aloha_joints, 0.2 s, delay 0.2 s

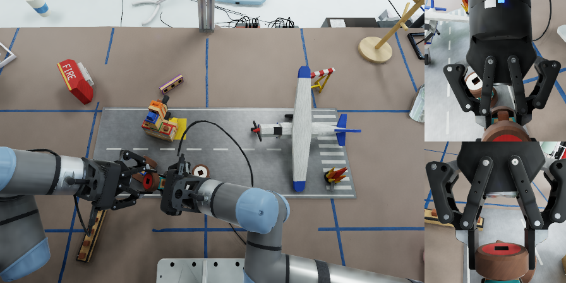R joints 13 -53 83 -25 86 -2, 326 117 98, 28 74 -61, 96 -19 21, 32. L joints -26 -101 -105 -150 -111 21, 325 140 123, 6 -64 -77, -95 21 -25, 52. Camera 226 -18 691, 35 -1 -94, -1 -100 1
[-0.456, -1.764, -1.827, -2.614, -1.943, 0.367, 0.60, 0.226, -0.924, 1.450, -0.440, 1.499, -0.039, 0.36]

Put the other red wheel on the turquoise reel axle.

[-0.446, -1.783, -1.802, -2.623, -1.933, 0.366, 0.14, 0.226, -0.925, 1.451, -0.441, 1.501, -0.039, 0.00]
